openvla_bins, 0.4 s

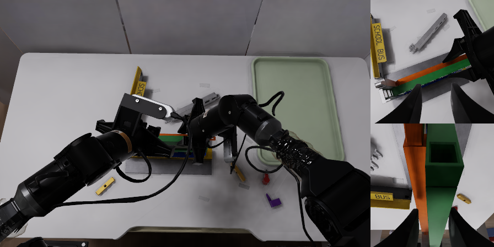R -5 39 816, -51 31 80, -1 93 -36, 27. L -76 15 679, 31 -17 94, 91 32 -24, 27. Camera 929, 1 -37 -93

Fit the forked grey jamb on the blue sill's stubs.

144 117 102 129 126 128 70 128 128 128 128 128 128 67
